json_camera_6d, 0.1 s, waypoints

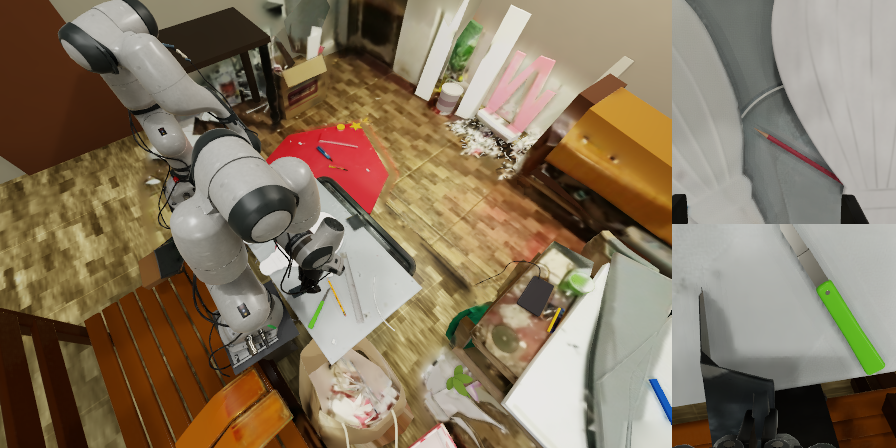R -122 252 1050, -33 72 61, 52 68 -52, 9. L -276 -36 1126, 4 46 89, 57 72 -40, 89. Camera 1131, 0 -50 -86
{"right": {"position": [-0.122, 0.252, 1.050], "rotation": [0.784, -0.146, 0.603, 0.524, 0.676, -0.518], "gripper": 0.009}, "left": {"position": [-0.276, -0.036, 1.126], "rotation": [0.818, -0.526, 0.232, 0.574, 0.715, -0.400], "gripper": 0.089}}

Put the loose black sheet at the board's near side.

{"right": {"position": [-0.102, 0.298, 1.069], "rotation": [0.794, -0.137, 0.593, 0.509, 0.684, -0.522], "gripper": 0.000}, "left": {"position": [-0.276, 0.071, 1.132], "rotation": [0.827, -0.524, 0.204, 0.558, 0.716, -0.420], "gripper": 0.089}}
